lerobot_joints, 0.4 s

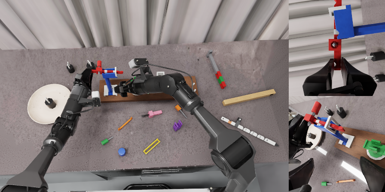R joints 35 107 -102 32 49 1, 388 67 168, 32 68 -66, 44 -72 -54, 90. L joints -5 82 -44 13 -33 87, 440 215 195, 97 -24 -4, 0 15 -99, 14. Camera 2 9 852, 45 -1 -89, -3 -100 0
{"right_j1.pos": 35.3, "right_j2.pos": 107.2, "right_j3.pos": -102.2, "right_j4.pos": 32.1, "right_j5.pos": 48.5, "right_j6.pos": 1.0, "right_grip.pos": 90, "left_j1.pos": -5.1, "left_j2.pos": 82.1, "left_j3.pos": -43.8, "left_j4.pos": 12.7, "left_j5.pos": -33.4, "left_j6.pos": 87.1, "left_grip.pos": 14}

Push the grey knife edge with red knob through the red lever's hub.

{"right_j1.pos": 35.0, "right_j2.pos": 107.4, "right_j3.pos": -102.4, "right_j4.pos": 32.2, "right_j5.pos": 48.7, "right_j6.pos": 1.0, "right_grip.pos": 90, "left_j1.pos": -6.2, "left_j2.pos": 82.3, "left_j3.pos": -43.8, "left_j4.pos": 10.3, "left_j5.pos": -33.2, "left_j6.pos": 88.9, "left_grip.pos": 0}
